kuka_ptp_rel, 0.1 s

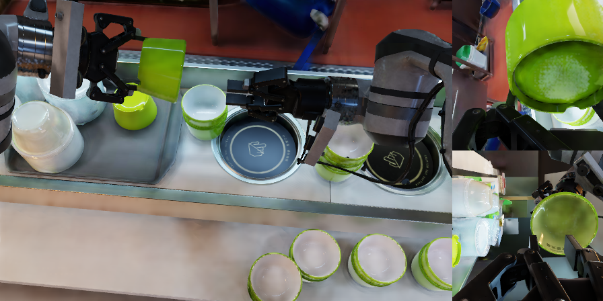R joints 4 5 6 -130 98 94 -46, 488 -3 396, -3 100 5, 1 -5 100, 36. L joints -15 -20 9 -136 -67 129 -29, 515 150 427, 33 -79 -51, -73 12 -67, 83. Camera 57 -27 961, 48 4 -88, 8 -100 0

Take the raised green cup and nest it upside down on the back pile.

R: PTP_REL {A1 0.81, A2 -0.17, A3 0.59, A4 2.01, A5 -4.59, A6 4.71, A7 3.46}
L: PTP_REL {A1 1.81, A2 1.71, A3 -2.39, A4 1.97, A5 8.91, A6 0.91, A7 -6.29}
L: GRIP(43.0)
